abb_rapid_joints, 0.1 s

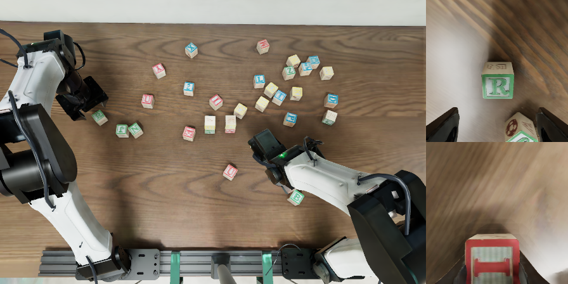R joints 30 96 39 -32 27 90, 244 -203 16, 24 -39 -89, -86 -50 -1, 30. L joints 14 123 97 -64 0 -25, 400 356 73, -1 1 -100, 64 -77 -1, 58. Camera 62 34 787, 32 -2 -95, 0 -100 2
T_ROB_R: MoveAbsJ [30.1,96.0,39.1,-32.2,27.2,89.9], vmax, fine, tool0;
T_ROB_R: g_MoveTo 29.6;
T_ROB_L: MoveAbsJ [14.5,123.1,97.3,-64.3,-0.1,-25.1], vmax, fine, tool0;
T_ROB_L: g_MoveTo 58.2;

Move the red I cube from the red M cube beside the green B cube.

T_ROB_R: MoveAbsJ [30.4,96.6,38.4,-31.5,29.5,90.8], vmax, fine, tool0;
T_ROB_R: g_MoveTo 13.6;
T_ROB_L: g_MoveTo 59.6;
